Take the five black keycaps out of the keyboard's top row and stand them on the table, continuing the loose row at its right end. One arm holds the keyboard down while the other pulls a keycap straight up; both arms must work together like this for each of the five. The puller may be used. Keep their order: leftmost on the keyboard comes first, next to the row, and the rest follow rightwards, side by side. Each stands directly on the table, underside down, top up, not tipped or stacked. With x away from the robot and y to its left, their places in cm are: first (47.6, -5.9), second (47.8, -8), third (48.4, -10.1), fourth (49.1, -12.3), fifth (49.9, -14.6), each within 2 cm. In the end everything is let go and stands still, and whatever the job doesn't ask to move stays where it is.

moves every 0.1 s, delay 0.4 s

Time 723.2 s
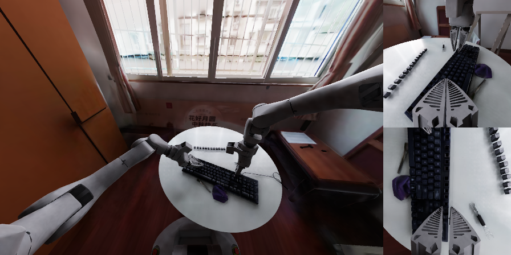C534 R568652347504600502546497589017e612517299 L516646356577563509510501401000e404576278 E500536

R500496500 L497504499
R500493499 L497504499
R500489499 L498504499
R500487500 L498504499
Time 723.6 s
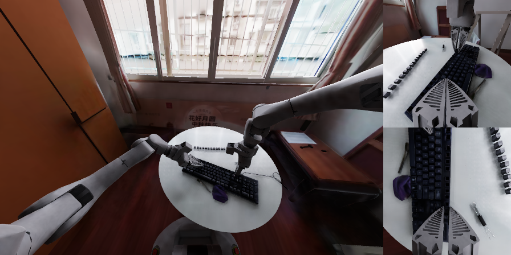C534 R568652346504600502546496589014e612517299 L516646356577563509510501401000e404576278 E500536

R501487499 L498504499
R504490507499498500490 L498504499
R508493517500496500490 L497504499
R514497537501493499490 L497504499
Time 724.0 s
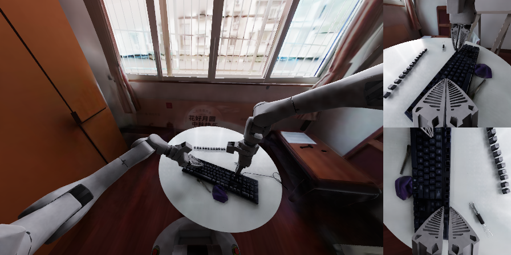C534 R568649347504600503546496589014e613516299 L516646356577563509511501401000e404576278 E500536

R518499550502490499490 L498504499
R518500555502489500490 L498504499
R516501553502489500490 L498504499
R514506555502489499490 L498504499
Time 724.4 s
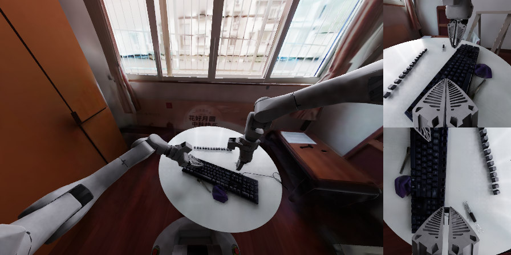C534 R570646353504600504542495591014e612514299 L516646356577563509511501401000e404576278 E500536

R512512554501489499490 L498504499
R507517548501491499490 L498503499
R503521541501492500490 L498503499
R501519526500494500490 L498504499
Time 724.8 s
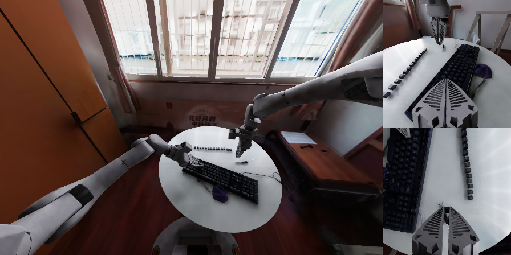C534 R577645377504600509526491596014e606516304 L516646356577563509511501401000e404576278 E500536

R500515514500496500490 L498504499
R498512505 L498504499
R498510499 L498504499
R498507498 L498504499
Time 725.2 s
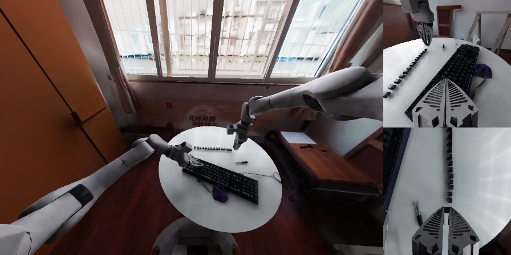C534 R580650396504599512514488598014e597527311 L516646356577563509511501401000e404576278 E500536

R498505500 L498504499
R498503500 L498504499
R498501499 L498504499
L498504499
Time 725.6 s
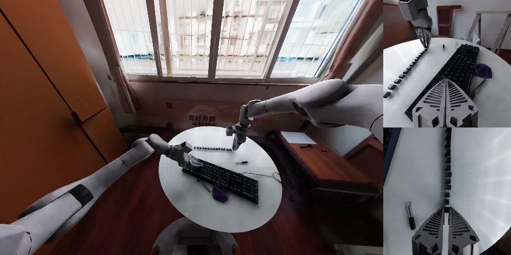C534 R580654399503599512512487599014e594532312 L516646356577563509511501401000e404576278 E500536

L498505499
L498505499
L498505499
L497504499
L497504499
R498501500499500500514 L498504499
R498501499499500500507 L498504499
R498501499499500501505 L498504499
L498504499
L498504499
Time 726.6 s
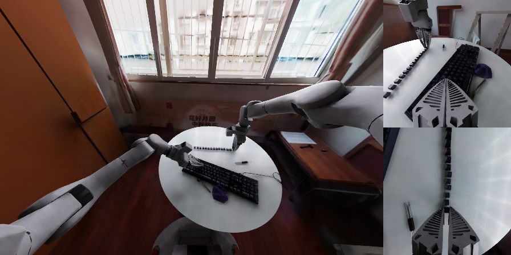C534 R580655399504599512511487599014e593533312 L516646356577563509511501401000e404576278 E500536

L498504499
R500498500 L498504499
R499496500 L498504499
R500491500 L498504499
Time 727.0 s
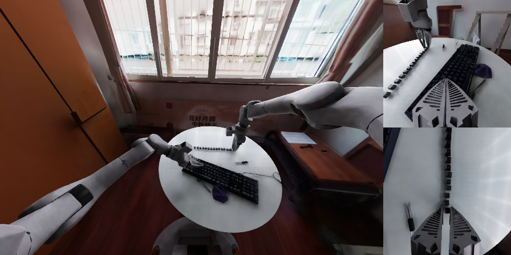C534 R580655399503599512511488599021e593534312 L516646356577563509511501401000e404576278 E500536

R501488500 L498504499
R501485491500503499500 L498504499
R501484480499505499500 L498504499
R498485463499508500500 L498503499
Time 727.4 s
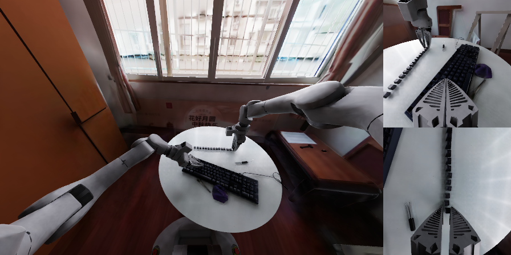C534 R579654399503599511511488599021e593533312 L516646356577563509511501401000e404576278 E500536

R496489449498511500500 L498503499
R496493441497512500500 L498504499
R496496442498512500500 L497504499
R496498441498512500500 L498504499
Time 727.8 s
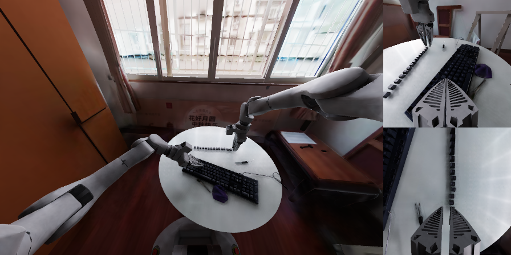C534 R577649392503599510515490598021e598525310 L516646356577563509511501401000e404576278 E500536

R496499440497512500500 L498504499
R497502448497511500500 L498504499
R497504455498509500500 L498504499
R497501469499506500500 L497504499
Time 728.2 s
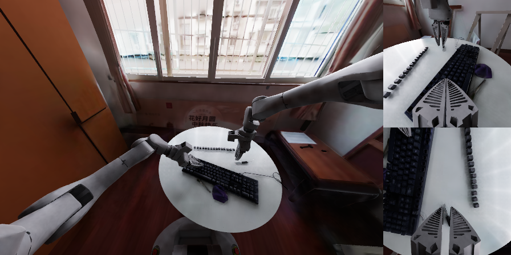C534 R574647368503600506531493595021e608516303 L516646356577563509511501401000e404576278 E500536

R498498479499504500500 L497504499
R500500493 L498504499
R503504501 L498504499
R503503504 L498504499
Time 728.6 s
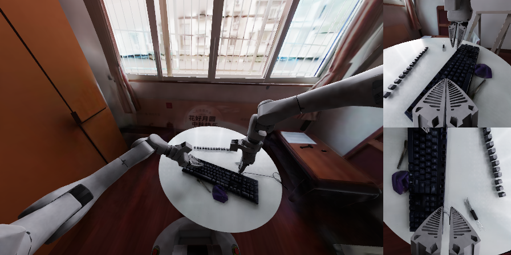C534 R573648348504600502544496590021e615515296 L516646356577563509511501401000e404576278 E500536

R501502503 L498504499
L497504499
L497504499
L498504499
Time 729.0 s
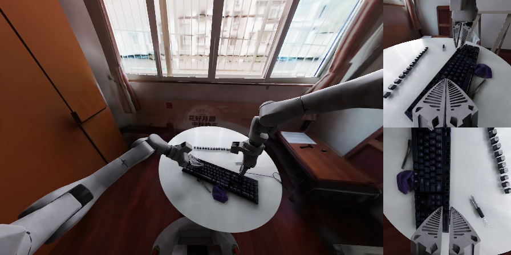C534 R573648344504600501546497589021e616515295 L516646356577563509511501401000e404576278 E500536

L498504499
L497504499
L497504499
L498504499
R500501500 L498504499
R500502500 L497504499
R500503501 L498504499
R501503501 L498504499
R501503501 L497504499
R500503500 L498504499
R500503499 L498504499
R500503500 L497504499
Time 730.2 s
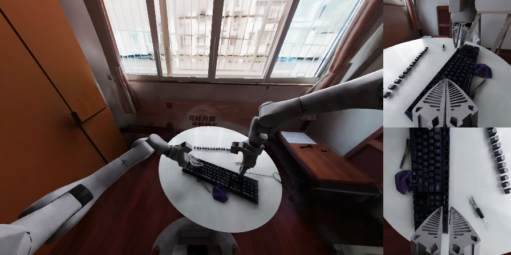C534 R573649345504600502546497589021e616516295 L516646356577563509511501401000e404576278 E500536

R500504501 L498504499
R501503501 L498504499
R501503500 L497504499
R501503500 L498504499
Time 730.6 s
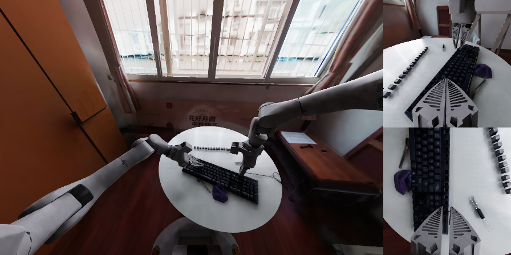C534 R573650345504600501546497589021e616516296 L516646356577563509511501401000e404576278 E500536

R501504500 L498504499
R501504501 L497504499
R501503501 L498504499
L498504499
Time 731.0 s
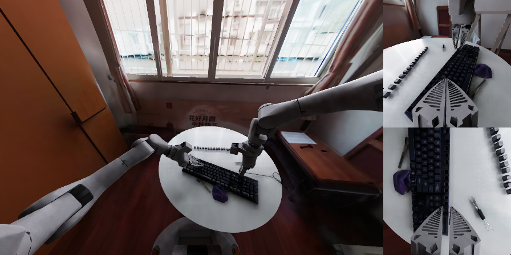C534 R573651345504600501546497589021e616517296 L516646356577563509511501401000e404576278 E500536

L497504499
L497504499
L498504499
L498504499
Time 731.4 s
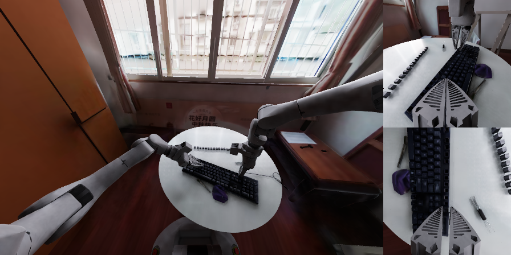C534 R573652345504600502546497589021e615517296 L516646356577563509511501401000e404576278 E500536

L498504499
L498504499
R499500498500500500485 L497504499
R499500497500500500485 L497504499
R500500499501500500493 L498504499
R500500499500500500494 L498504499
R500499499500500500494 L498504499
R500497499 L498504499
R500493499 L498504499
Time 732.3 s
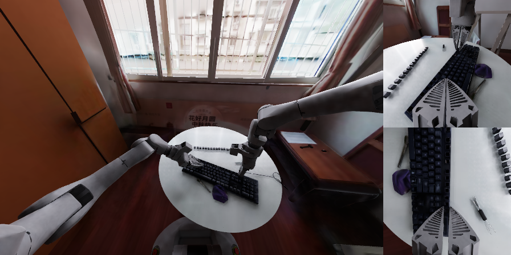C534 R572652344504600502546497589014e616517296 L516646356577563509511501401000e404576278 E500536

R501490499 L498503499
R501488499 L498503499
R501487498 L498504499
R506491506499499500490 L498504499
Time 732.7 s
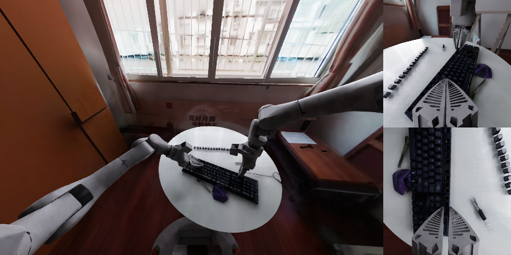C534 R572651344504600502546496589014e616517295 L516646356577563509511501401000e404576278 E500536

R511495516499497500490 L498504499
R518498537501493499490 L498504499
R522499552502490499490 L498504499
R521500556502489499490 L498504499
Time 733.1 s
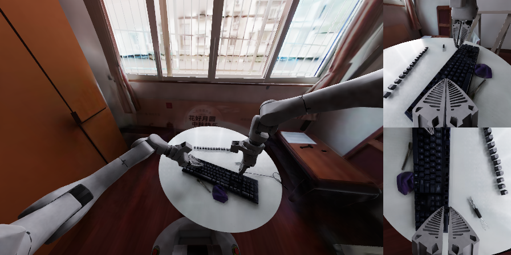C534 R572647346503600503545496589014e616515295 L516646356577563509511501401000e404576278 E500536

R519502555501489499490 L498504499
R517507555501489499490 L498504499
R514512556502489499490 L498504499
R508517550501490500490 L498504499
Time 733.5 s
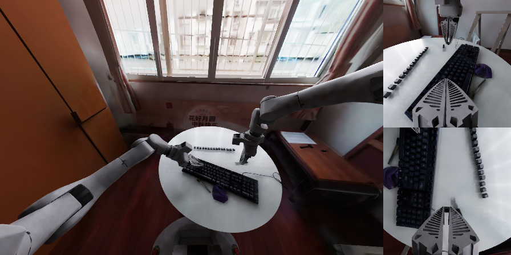C534 R579645363504600507535493594014e613514298 L516646356577563509511501401000e404576278 E500536

R505522542501491500490 L498504499
R503521526500494499490 L498504499
R501516513499496499490 L498504499
R499512504 L498504499
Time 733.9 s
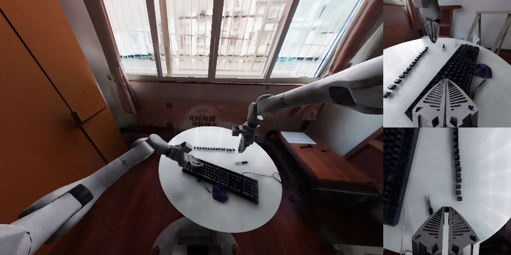C534 R585646388503599511519488597014e604521306 L516646356577563509511501401000e404576278 E500536

R499511499 L498504499
R499508497 L498504499
R499505498 L498504499
R499502499 L498504499
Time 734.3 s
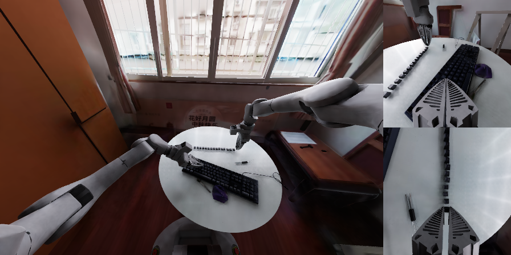C534 R586652399503599513511487598014e597532311 L516646356577563509511501401000e404576278 E500536

L498504499
L498504499
L498504499
L498504499
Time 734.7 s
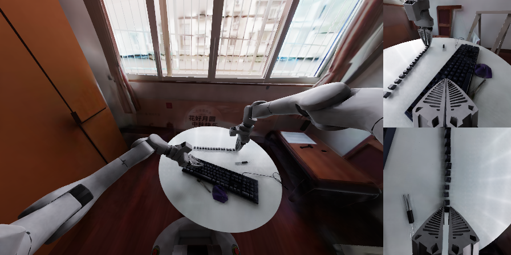C534 R586655399503599512511487599014e596534311 L516646356577563509511501401000e404576278 E500536

L498504499
L498504499
L498504499
R500501500500500500514 L498503499
R500501500500500500507 L498501499
R500499500500500500505 L498497499
R501497500 L498493499
R502492501 L496484500
R502488501 L495477500e490487503
R503479498 L490474499e487484502
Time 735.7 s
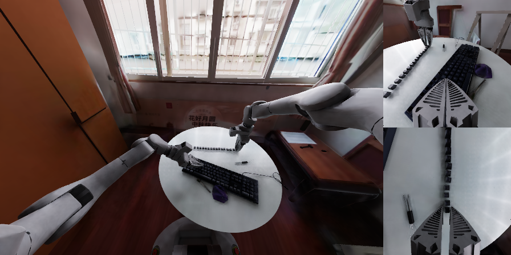C534 R586655399503599512511488599021e596534311 L515646356577563509511501401000e404576278 E500536

R505472495 L484475501
R504466487 L481476500
R503463479 L479480497
R502468476 L480486497
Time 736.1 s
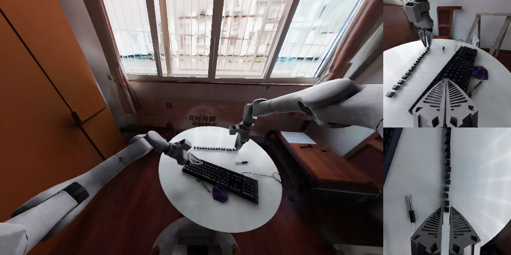C534 R584651399502599512510488599021e597530310 L514640355577563509511500401000e401573278 E500536

R502475475 L482491496e487485496
R503486484 L491494497e492488499
R503494497 L496497501
R505500501 L501497500
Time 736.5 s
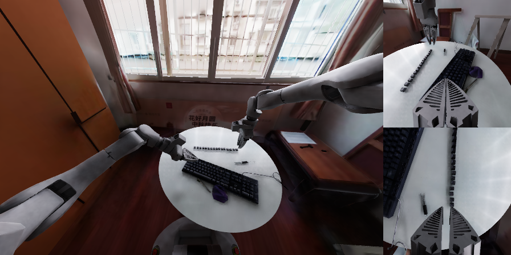C534 R584639391503599511510488599021e603519307 L506631355577564509511501401000e396568276 E500536

R505501500 L501497499
R505501500 L501498499
R505501500 L501498499
R503501500
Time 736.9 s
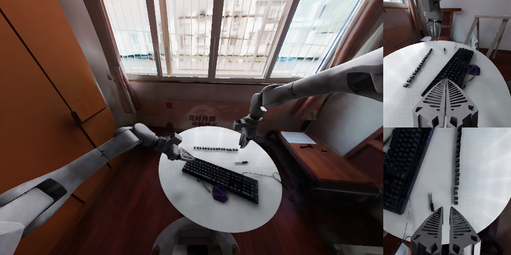C534 R584634386502599512510488599021e607512303 L502630355576564509511500401000e393565275 E500536

hold
hold
hold
hold
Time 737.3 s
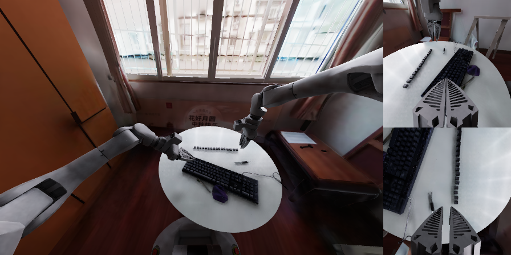C534 R585634386503599512511488599021e607512303 L503630354577564509511500401000e393565275 E500536

hold
hold
hold
hold
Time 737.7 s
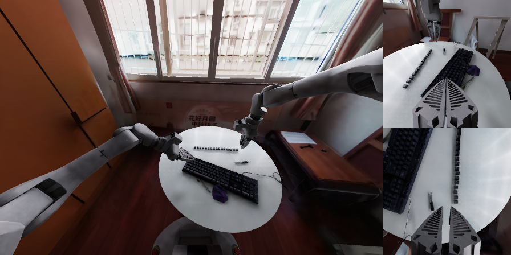C534 R585634386503599512511487599021e608512303 L503629354577564509511500401000e393565275 E500536

hold
hold
hold
hold
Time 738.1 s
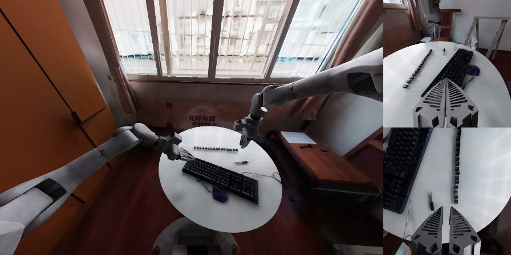C534 R585634386503599512511487599021e608512303 L503629354577563509511500401000e393565275 E500536

hold
hold
hold
hold
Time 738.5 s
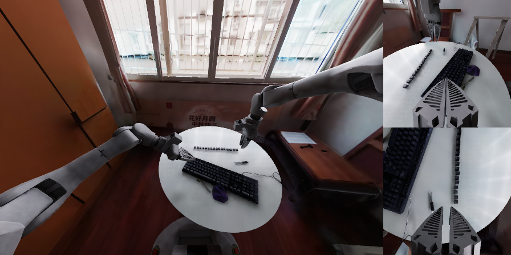C534 R585634386503599512511487599021e608512303 L503629354577563509511500401000e393565275 E500536

done
